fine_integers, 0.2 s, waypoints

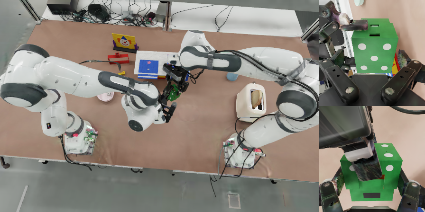R 211 -58 281, -40 20 -90, 66 74 -13, 72. L 194 -40 283, 76 -41 -50, -44 24 -87, 85. Camera -292 -4 1190, 40 2 -92, 8 -100 2
21111,-5781,28121,-9986,-24884,-565,7212,19360,-4026,28332,-12009,20176,-11685,8461

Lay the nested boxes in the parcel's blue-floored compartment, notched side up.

24039,-6448,29593,-9302,-25810,-743,3193,16196,-2510,29944,-11999,20239,-11685,8478
